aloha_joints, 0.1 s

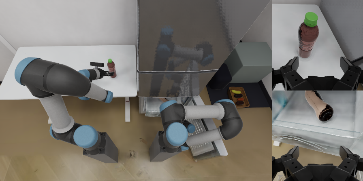R joints -265 12 123 -208 -48 -102, 316 -409 100, 64 27 -72, 25 -96 -14, 84. L joints -198 -73 143 -204 -101 -8, 504 179 607, 59 -39 -70, -33 -92 23, 85. Camera -191 -20 1560, 49 -1 -87, -2 -100 0
[-3.459, -1.281, 2.491, -3.555, -1.758, -0.134, 1.00, -4.623, 0.202, 2.142, -3.636, -0.841, -1.780, 0.99]

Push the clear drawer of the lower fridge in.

[-3.447, -1.249, 2.480, -3.603, -1.749, -0.080, 1.00, -4.583, 0.228, 2.104, -3.680, -0.792, -1.767, 0.99]
